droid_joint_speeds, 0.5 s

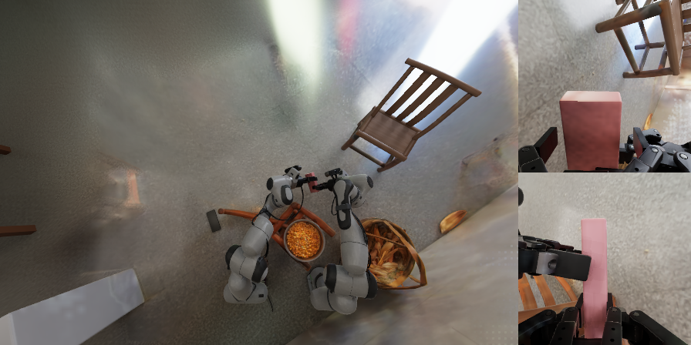R joints 12 17 -24 -99 46 103 -46, 629 -187 311, 3 62 -79, 33 -75 -57, 26. L joints 2 29 -31 -95 -49 142 5, 672 -164 309, 17 -78 -60, 5 -60 80, 88. Camera 445 82 1601, 21 8 -97, 2 -100 -8

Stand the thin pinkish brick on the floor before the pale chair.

[-0.03, 0.05, -0.02, 0.01, -0.02, 0.01, -0.09, 1.00, 0.07, -0.09, 0.00, -0.06, -0.02, -0.07, 0.02, 0.00]
